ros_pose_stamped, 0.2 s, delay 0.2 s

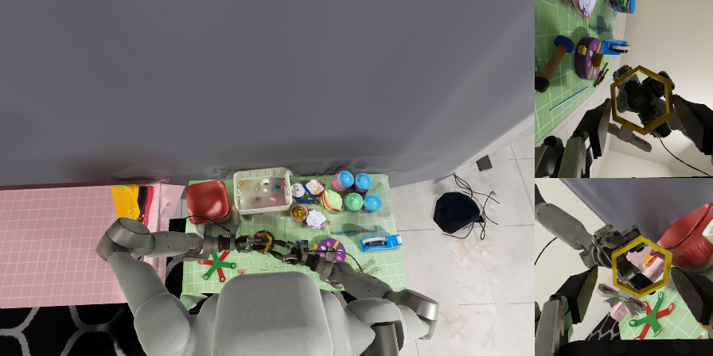R 274 -11 201, 38 92 8, 66 -21 -72, 73. L 281 8 198, -4 -99 -17, 22 -17 96, 58. Camera 69 -4 1486, 36 0 -93, -4 -100 -1
right_pose: {position: {x: 0.2741, y: -0.0113, z: 0.2014}, orientation: {x: -0.668, y: -0.128, z: -0.402, w: 0.614}}
right_gripper: {position: 0.0735}
left_pose: {position: {x: 0.2814, y: 0.0083, z: 0.1978}, orientation: {x: 0.761, y: 0.072, z: -0.087, w: 0.639}}
left_gripper: {position: 0.0578}

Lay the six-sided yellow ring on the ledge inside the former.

right_pose: {position: {x: 0.2578, y: -0.0615, z: 0.1971}, orientation: {x: -0.697, y: -0.142, z: -0.395, w: 0.582}}
right_gripper: {position: 0.0737}
left_pose: {position: {x: 0.2843, y: 0.0097, z: 0.1905}, orientation: {x: 0.804, y: 0.033, z: -0.032, w: 0.592}}
left_gripper: {position: 0.0173}
